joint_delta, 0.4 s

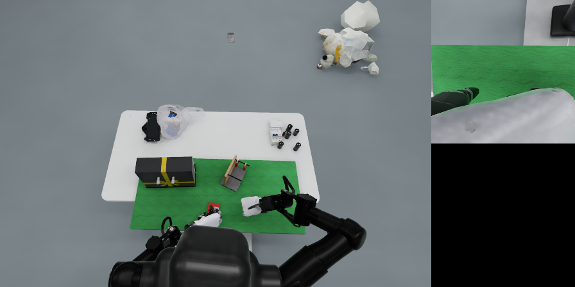R joints 95 -56 -28 109 -132 8 33, 275 -209 153, -25 -31 -92, -5 95 -31, 67, tips -57 100 189, -60 185 202, -63 120 151, -83 124 141, -103 129 132. L joints 1 4 -43 -94 -129 12 -19, 281 -1 52, 50 -3 -87, -6 -100 0, 69, tips 34 98 187, 36 198 195, 43 126 147, 64 131 139, 85 135 132. Camera 34 -18 1286, 47 1 -88, 4 -100 1

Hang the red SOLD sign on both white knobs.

R500500500500500500500507t500501500 L495490505526508506515505t500500500i500500500m500500500
